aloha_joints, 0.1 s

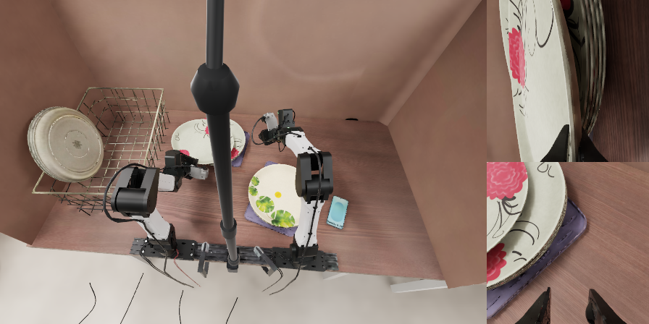R joints 10 118 89 -21 -24 -15, 514 -87 129, 51 49 -70, 58 -80 -14, 21. L joints 1 94 27 32 16 99, 388 213 64, 80 -26 -55, -53 14 -84, 4. Camera -180 -30 964, 54 2 -84, 8 -100 2
[0.012, 1.639, 0.474, 0.555, 0.284, 1.732, 0.04, 0.180, 2.051, 1.549, -0.367, -0.416, -0.257, 0.22]

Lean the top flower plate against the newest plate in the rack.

[0.003, 1.591, 0.479, 0.508, 0.261, 1.721, 0.00, 0.180, 2.051, 1.549, -0.367, -0.416, -0.257, 0.21]
